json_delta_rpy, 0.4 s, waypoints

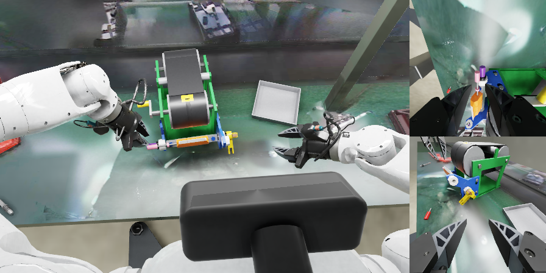R 405 -201 131, 45 67 -58, 85 -52 5, 46. L 429 197 155, 3 -35 -94, 99 10 -1, 37. Camera 11 48 872, 50 -3 -87, -5 -100 0

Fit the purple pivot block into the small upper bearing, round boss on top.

{"right": {"position": {"x": 48.2, "y": -184.8, "z": -43.4}, "rotation": {"roll": -16.7, "pitch": 7.8, "yaw": -20.0}, "grip": 0.52}, "left": {"position": {"x": 0.2, "y": 0.3, "z": 0.1}, "rotation": {"roll": 0.5, "pitch": 0.7, "yaw": -0.1}, "grip": 0.42}}
